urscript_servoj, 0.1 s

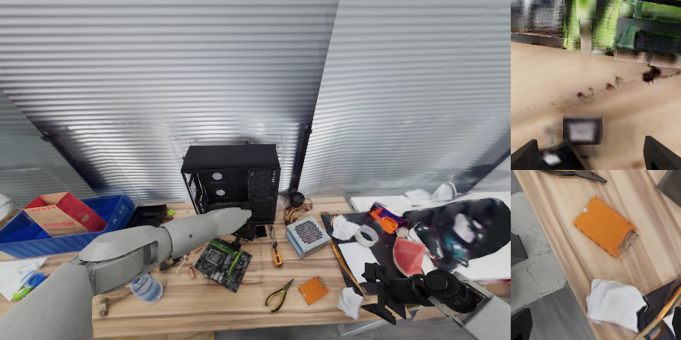R joints 39 -57 -8 128 -7 -36 47, 313 -285 220, 21 45 -87, 90 -43 0, 89. L joints 55 29 -93 -67 -72 -49 35, 594 112 30, 5 -2 -100, 33 94 0, 67. Torso joints -202. Base. Camera 154 60 877, 74 0 -67, 0 -100 0
servoj([0.6881, -1.0034, -0.1329, 2.2279, -0.1225, -0.6362, 0.8265]) # right
rq_move(3) # right
servoj([0.9584, 0.5083, -1.6205, -1.1688, -1.2494, -0.8554, 0.6122]) # left
rq_move(66) # left
set_torso([-0.202])
set_base([0.000, 0.000, 0.0000])

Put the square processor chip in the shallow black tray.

servoj([0.9584, 0.5070, -1.6205, -1.1685, -1.2494, -0.8554, 0.6119]) # left
rq_move(77) # left
set_base([0.000, 0.000, -0.0001])
